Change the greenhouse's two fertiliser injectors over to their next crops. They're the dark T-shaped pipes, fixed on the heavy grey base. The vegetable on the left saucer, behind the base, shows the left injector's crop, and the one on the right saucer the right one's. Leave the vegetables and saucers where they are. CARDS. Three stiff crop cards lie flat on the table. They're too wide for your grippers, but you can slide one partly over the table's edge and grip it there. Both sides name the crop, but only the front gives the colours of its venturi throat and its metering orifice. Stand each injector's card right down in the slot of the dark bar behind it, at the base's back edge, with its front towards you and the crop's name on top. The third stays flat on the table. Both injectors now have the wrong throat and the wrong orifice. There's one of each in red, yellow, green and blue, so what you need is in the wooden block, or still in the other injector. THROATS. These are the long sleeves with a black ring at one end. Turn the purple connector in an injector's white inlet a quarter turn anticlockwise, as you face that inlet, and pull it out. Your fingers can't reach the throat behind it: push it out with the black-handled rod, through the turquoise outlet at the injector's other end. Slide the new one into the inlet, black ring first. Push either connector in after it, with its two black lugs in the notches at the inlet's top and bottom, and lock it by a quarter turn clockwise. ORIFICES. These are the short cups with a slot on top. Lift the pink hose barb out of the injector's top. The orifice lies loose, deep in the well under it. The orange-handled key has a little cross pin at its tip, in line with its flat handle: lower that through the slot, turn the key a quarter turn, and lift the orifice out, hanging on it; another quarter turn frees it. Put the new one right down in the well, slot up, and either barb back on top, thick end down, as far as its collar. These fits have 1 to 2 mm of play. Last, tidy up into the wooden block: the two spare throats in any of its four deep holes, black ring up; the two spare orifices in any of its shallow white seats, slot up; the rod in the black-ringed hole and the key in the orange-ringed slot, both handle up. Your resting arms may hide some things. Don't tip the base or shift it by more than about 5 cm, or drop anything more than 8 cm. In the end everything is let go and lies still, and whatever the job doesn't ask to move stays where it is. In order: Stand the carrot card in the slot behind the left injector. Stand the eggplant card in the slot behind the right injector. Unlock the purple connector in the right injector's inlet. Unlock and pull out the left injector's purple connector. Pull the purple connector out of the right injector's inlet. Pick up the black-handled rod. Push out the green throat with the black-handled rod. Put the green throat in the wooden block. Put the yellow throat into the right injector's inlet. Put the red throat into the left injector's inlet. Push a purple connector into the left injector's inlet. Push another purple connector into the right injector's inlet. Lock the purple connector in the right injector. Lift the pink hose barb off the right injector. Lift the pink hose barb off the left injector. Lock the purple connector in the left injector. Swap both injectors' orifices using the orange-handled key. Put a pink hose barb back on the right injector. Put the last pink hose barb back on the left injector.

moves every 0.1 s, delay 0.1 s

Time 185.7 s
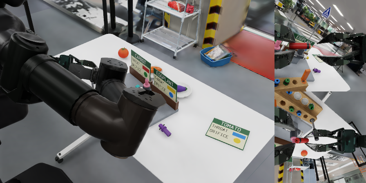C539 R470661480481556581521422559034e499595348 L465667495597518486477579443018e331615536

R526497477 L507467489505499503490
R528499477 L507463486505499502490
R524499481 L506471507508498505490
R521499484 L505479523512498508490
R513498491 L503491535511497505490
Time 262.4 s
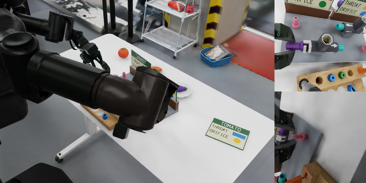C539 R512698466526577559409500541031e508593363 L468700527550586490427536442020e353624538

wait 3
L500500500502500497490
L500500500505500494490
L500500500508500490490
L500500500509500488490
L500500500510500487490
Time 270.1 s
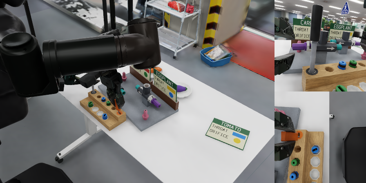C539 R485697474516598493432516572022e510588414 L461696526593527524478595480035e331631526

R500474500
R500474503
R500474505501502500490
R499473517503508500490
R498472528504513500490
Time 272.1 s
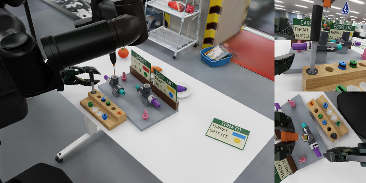C539 R479665511510599502486500599022e501581432 L461696526593527524478595480035e331631526

R501507500
R501504500
hold
hold
hold
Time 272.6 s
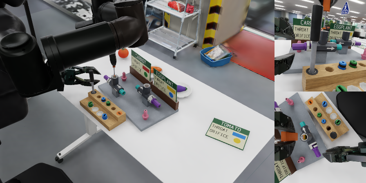C539 R479667511510600502487500599022e501582432 L461696526593527524478595480035e331631526

hold
R500504500
R500509500500501500490
R500511499
R500510499499501501490
R500508500
R500507500
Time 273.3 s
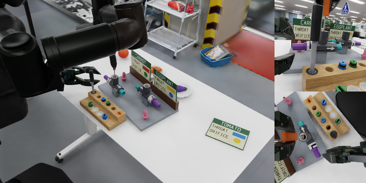C539 R479671511509600501488500599022e501584433 L461696526593527524478595480035e331631526

R499506500
R500506500
R500507499
R500508499
R500507499
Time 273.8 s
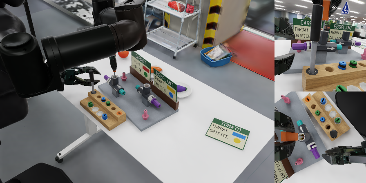C539 R479675511509600501488500599022e501586433 L461696526593527524478595480035e331631526

R500503500e500508500
R499501500e500507500
hold
hold
hold
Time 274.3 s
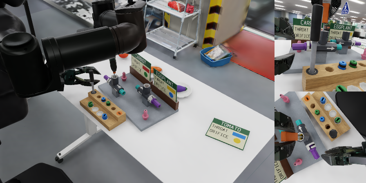C539 R479676512509600501488500599022e501588433 L461696526593527524478595480035e331631526

R501500499500497500490
R501500499500493500490
R501500500500488500490
R501500500500485500490
R501499500500483499490
R501499500500482499490
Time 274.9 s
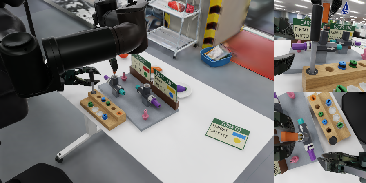C539 R479676512509600503469500595022e502587432 L461696526593527524478595480035e331631526

R501500500500483500490
R501500500500483500490
R501500500500482500490
R501499501500483500490
R501499501500483500490
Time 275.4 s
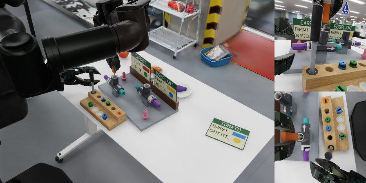C539 R479676512507600506439500579022e502585431 L461696526593527524478595480035e331631526

R501500501500482500490
R501500501500483499490
R501499501500484499490
R501499501500487500490
R501499501500491500490e499503502
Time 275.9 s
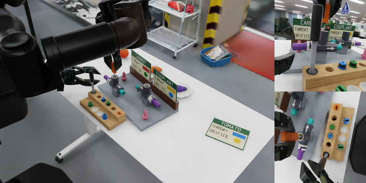C539 R479676512505600508418500557022e501584433 L461696526593527524478595480035e331631526

R501495501500496499490e500503500
R499492501
R499488500
R500486500
R500483501
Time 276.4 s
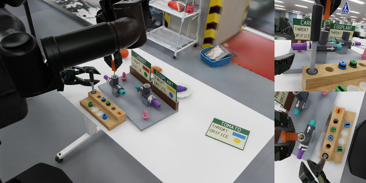C539 R479672512505600508415501552022e500583434 L461696526593527524478595480035e331631526

R500482501
R500489501
R500496500
hold
hold
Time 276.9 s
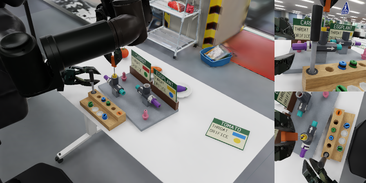C539 R479668512505600508415501552022e501581433 L461696526593527524478595480035e331631526

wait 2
R499492499
R498485498
R490483489
R483486478
R487492483
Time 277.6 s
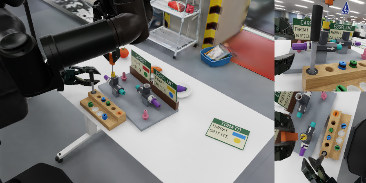C539 R475662507506600508415501552022e502578430 L461696526593527524478595480036e331631526

R487496483
R482497476501501500490
R483498478
R484503478
R481508476
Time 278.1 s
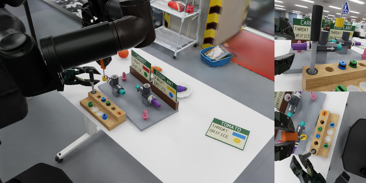C539 R468661498506599509415500553022e506577423 L461696526593527524478595480036e331631526

R484508479
R488517483499501501490
R489526484
R489525485e501507499
R492526489e500507502
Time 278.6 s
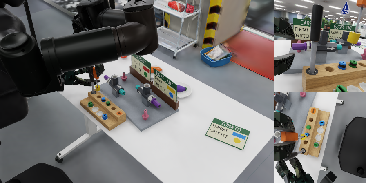C539 R461669489505600508416500554022e508580419 L461696526593527524478595480036e331631526

R495527493
R493527491
R494523493
R495518495
R496515496
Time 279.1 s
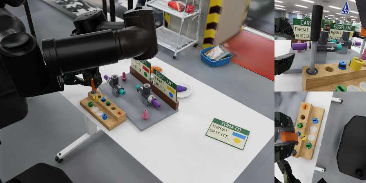C539 R459681486505600508416500554022e508585420 L461696526593527524478595480036e331631526

R496512497
R497510498
R498509498
R498509499
R499509499
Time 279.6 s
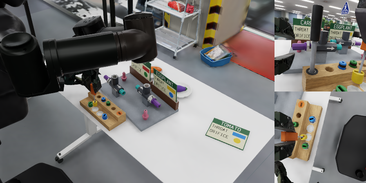C539 R458686484505600508416500554022e508587420 L461696526593527524478595480036e331631526

R499508499
R499506500
R499503500
hold
hold
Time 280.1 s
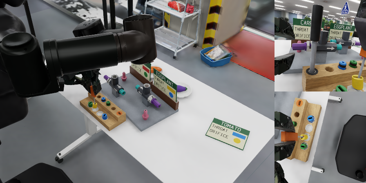C539 R458688484505600508416500554022e507589421 L461696526593527524478595480036e331631526

hold
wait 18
R499503502500501499490
R499506503
R499507501
R500507500
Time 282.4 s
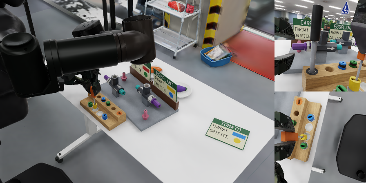C539 R457690485506600508416500555022e507590422 L461696526593527524478595480036e331631526

R500505499
R500504498
R500504497
R500506497
R499507498
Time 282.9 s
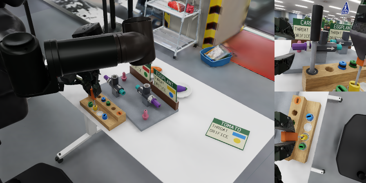C539 R457692484506599508416501554022e507591422 L461696526593527524478595480036e331631526

R500504499
hold
hold
R500501500500504500490
R500501500500508500490
R499501498500513500490
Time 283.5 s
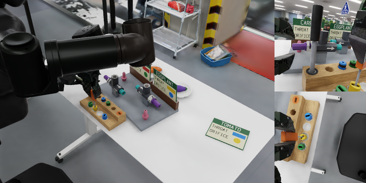C539 R457694484506599508418501558022e507593422 L461696526593527524478595480036e331631526

R500501498500516501490
R499501497500517501490
R499501498500517500490
R498501497499517500490
R499501497499517501490
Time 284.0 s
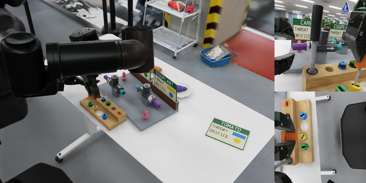C539 R458694485509599507442500581022e506598421 L461696526593527524478595480036e331631526

R498501497499517501490
R498501497499517501490
R498501498499517500490
R498500498499517500490e495507507
R498500498500517501490
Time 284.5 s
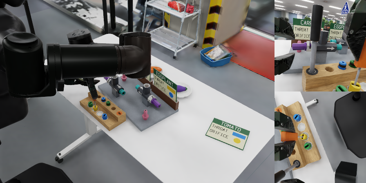C539 R458694484510599503471500596022e504603423 L461696526593527524478595480036e331631526

R498500498500517501490
R497501498499517500490
R497501498499516500490
R497500499500512501490
R497500499500509501490
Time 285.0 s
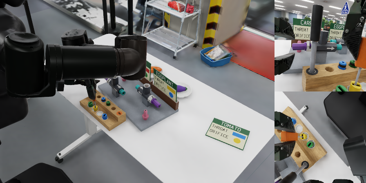C539 R458694484511599501498500600022e501607426 L461696526593527524478595480036e331631526

R498500499499505501490
R498500499
R499500498
R499500498
R499500498
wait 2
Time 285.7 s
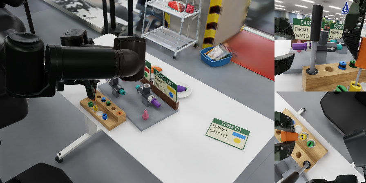C539 R458694484510599499505500600022e501608427 L461696526593527524478595480036e331631526

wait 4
R500500500500496500490
R500500501500492500490
R501500501501489500490
R502501501501487499490
R502501501500488499490
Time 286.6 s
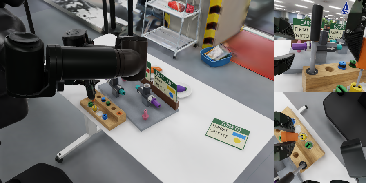C539 R457694484509600501492500600022e502607425 L461696526593527524478595480036e331631526

R502500501500491500490
R503500501500496500490
R502501500
R502501501
R502501501
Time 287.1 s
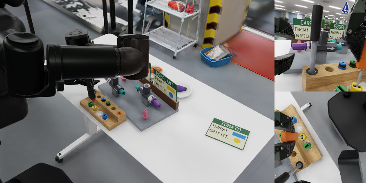C539 R457694484509600501481501598022e503605424 L461696526593527524478595480036e331631526

R502500501
R502500501
hold
R500499500501502500490
R499498500501505500490
R497494499500503500490
R497490500
R498485502
R499482502
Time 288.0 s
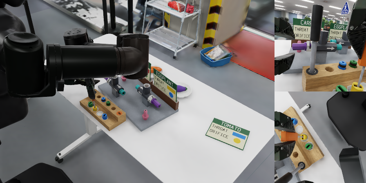C539 R457692483510600501485501599022e503604424 L461696526593527524478595480036e331631526

R499485503501493500490
R499490503501487500490
R499494503501484500490
R499497503500482500490
R500498503500481500490
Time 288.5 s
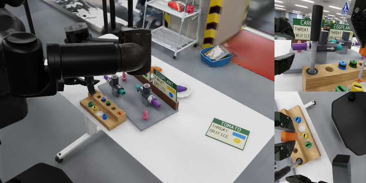C539 R456687484509600503466500594022e505599423 L461696526593527524478595480036e331631526

R501497504501481500490
R501497503500481500490
R501497504500481499490
R501497504501481499490
R500498504501481500490
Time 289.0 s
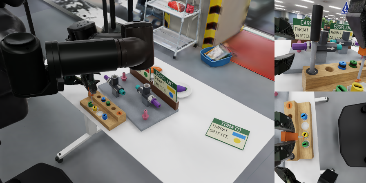C539 R455687485507600506434500575022e506594422 L461696526593527524478595480036e331631526

R500498504501481500490
R501497505501481499490
R500497505500481499490e497484509
R499497505500481500490
R500497505501480499490
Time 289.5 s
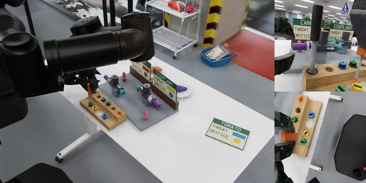C539 R454686486503600508410500544022e506588425 L461696526593527524478595480036e331631526

R500498504501481499490
R499498504501481499490
R499498504501480499490
R498498504500480500490
R499498505500481500490
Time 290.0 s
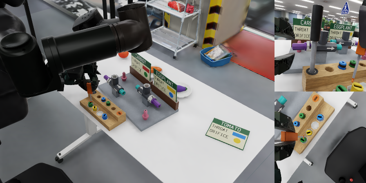C539 R453686487500600509400499509022e503583429 L461696526593527524478595480036e331631526

R499497505501481499490
R498496505501480499490
R497497505501480500490
R498497506501480500490
R497497505501481500490
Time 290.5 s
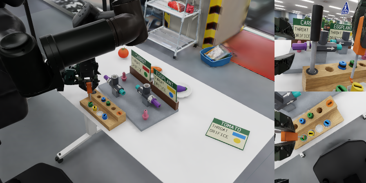C539 R452686488497600508403499476022e500581434 L461696526593527524478595480036e331631526

R497496506501481499490
R497497505501480500490
R496497505501480500490e497507505
R496498504501481500490
R493498503501480501490
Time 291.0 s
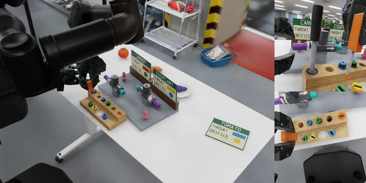C539 R452685490495600507417500444022e498582437 L461696526593527524478595480036e331631526

R495499503501481500490
R496500503501482500490
R497502502501489500490e497493503
R499504502501495499490e497496503
R499506501500497499490
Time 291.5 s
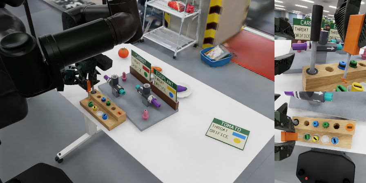C539 R450686491492599506435500424022e497582438 L461696526593527524478595480036e331631526

R498506501
R498505500500498500490
R499502500
hold
R498500501
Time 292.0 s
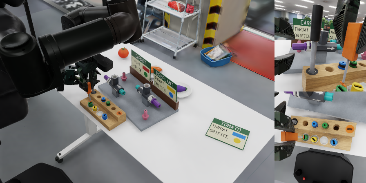C539 R451689491493600506437500422022e497582439 L461696526593527524478595480036e331631526

R498500501
R498499501
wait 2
R499503501
R499506500501499501490
R499507499
R501507498
R501507499
